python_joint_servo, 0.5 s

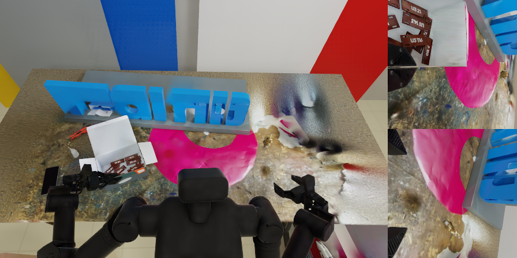R joints 34 -8 -59 -137 -5 40 74, 266 -444 160, 75 31 -59, 38 -93 -1, 103. L joints 38 47 38 -97 26 -5 -82, 282 405 116, 33 -78 -54, -92 -40 2, 2. Camera -156 29 1258, 55 -2 -83, 0 -100 2
right.servo_j([0.600, -0.144, -1.026, -2.397, -0.087, 0.697, 1.290])
right.gripper.move(0.103)
left.servo_j([0.670, 0.821, 0.668, -1.694, 0.459, -0.082, -1.435])
left.gripper.move(0.002)

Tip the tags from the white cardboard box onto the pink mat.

left.servo_j([0.790, 0.769, 0.786, -2.031, 0.493, 0.135, -1.340])
left.gripper.move(0.000)
